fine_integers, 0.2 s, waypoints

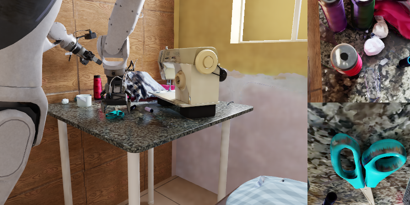R 281 -116 27, 13 13 -98, -68 73 1, 86. L 457 243 192, 80 -12 -59, -15 -99 -1, 121. Camera -308 -807 250, 74 64 -20, 65 -76 0
28078,-11553,2747,-10896,27592,1104,8645,45679,24342,19189,27440,-2206,13877,12060

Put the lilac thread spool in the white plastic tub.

28711,-10248,2163,-11462,28182,609,8773,45679,24342,19189,27440,-2206,13877,12060
